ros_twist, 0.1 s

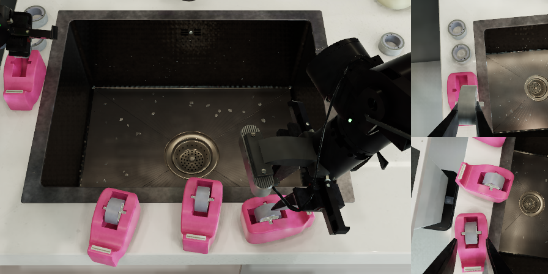R 242 -109 102, -6 47 -88, 99 15 2, 35. L 491 262 120, 53 -6 -84, -12 -99 -1, 18. Camera -22 -2 686, 51 -2 -86, -3 -100 1

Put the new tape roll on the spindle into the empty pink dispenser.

right_twist: {linear: {x: 0.000, y: -0.002, z: -0.019}, angular: {x: 0.00, y: 0.00, z: 0.00}}
right_gripper: {position: 0.034}
left_twist: {linear: {x: 0.029, y: 0.036, z: -0.087}, angular: {x: 0.00, y: 0.07, z: 0.12}}
left_gripper: {position: 0.004}
